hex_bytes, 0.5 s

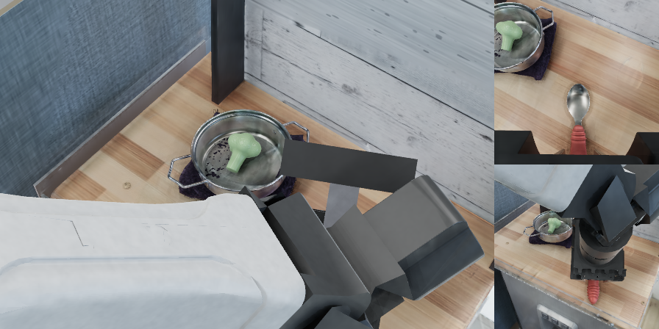R 61 567 248, 11 81 57, 98 0 -19, 34. Camera 588, 0 81 58, 100 0 0

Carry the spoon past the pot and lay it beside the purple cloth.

7FB7FE80380080080084A
